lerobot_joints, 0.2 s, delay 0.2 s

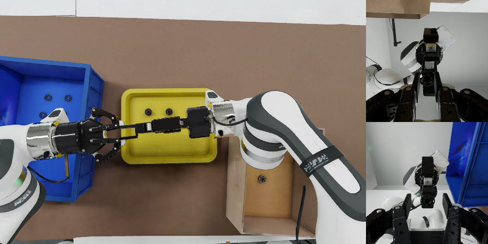R joints 11 11 15 -115 101 109 -40, 485 80 297, -11 99 0, 0 0 -100, 55. L joints -14 -8 -2 -137 -99 102 -50, 478 102 296, 10 -99 -2, 99 10 -1, 23. Camera 457 2 862, 8 -4 -100, 0 -100 4
{"right_j1.pos": 11.1, "right_j2.pos": 11.4, "right_j3.pos": 15.3, "right_j4.pos": -115.1, "right_j5.pos": 100.8, "right_j6.pos": 108.7, "right_j7.pos": -39.8, "right_grip.pos": 62, "left_j1.pos": -13.7, "left_j2.pos": -8.1, "left_j3.pos": -1.8, "left_j4.pos": -137.4, "left_j5.pos": -99.0, "left_j6.pos": 102.0, "left_j7.pos": -49.8, "left_grip.pos": 26}

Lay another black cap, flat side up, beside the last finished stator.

{"right_j1.pos": 10.8, "right_j2.pos": 11.5, "right_j3.pos": 15.5, "right_j4.pos": -115.1, "right_j5.pos": 100.8, "right_j6.pos": 108.7, "right_j7.pos": -39.9, "right_grip.pos": 62, "left_j1.pos": -13.9, "left_j2.pos": -7.4, "left_j3.pos": -1.7, "left_j4.pos": -136.7, "left_j5.pos": -100.2, "left_j6.pos": 101.9, "left_j7.pos": -48.9, "left_grip.pos": 0}
